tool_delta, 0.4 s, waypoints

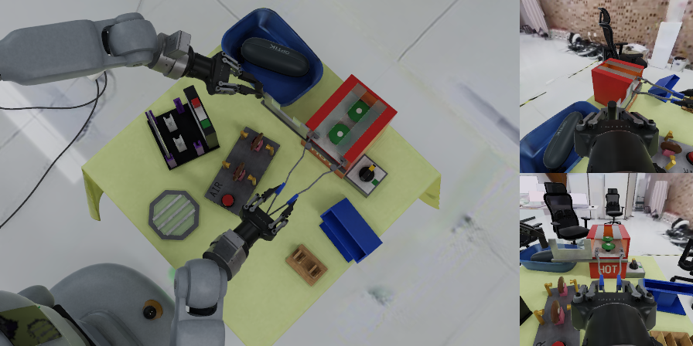R 58 1328 249, 60 45 66, 74 0 -67, 44. L -2 1267 474, 84 53 -12, -14 0 -99, 19. Camera 1448, 0 98 22, 100 0 0

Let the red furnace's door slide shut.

R483497463501499501498 L500500500501500500494
